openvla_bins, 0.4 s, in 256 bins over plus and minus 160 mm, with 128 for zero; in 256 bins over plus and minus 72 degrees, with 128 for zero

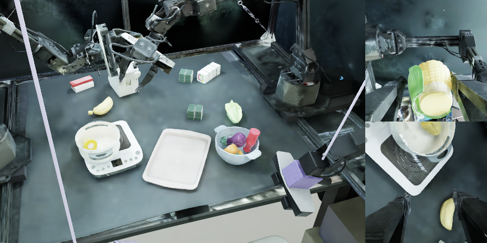R -139 -101 993, -51 79 33, -85 -52 -8, 40. L -122 -223 1076, 92 -31 22, -10 -75 -65, 40. Camera 744, 0 -78 -62

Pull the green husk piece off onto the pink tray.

162 61 153 84 168 162 152 128 128 128 128 128 128 0
